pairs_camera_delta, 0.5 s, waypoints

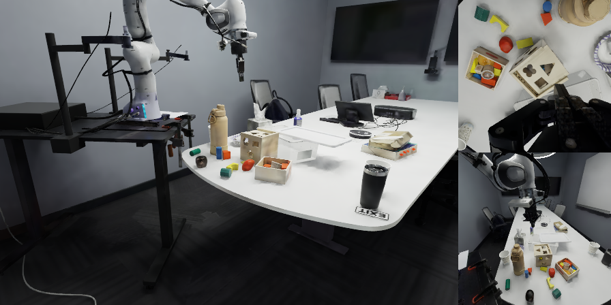R 59 -351 1312, 10 96 26, -6 -25 97, 0. Camera 490, 0 -95 -32

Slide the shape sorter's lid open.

position x=+100 y=+179 z=+13 rotation rx=+2.0 ry=-33.0 rz=-5.6 grip=+1
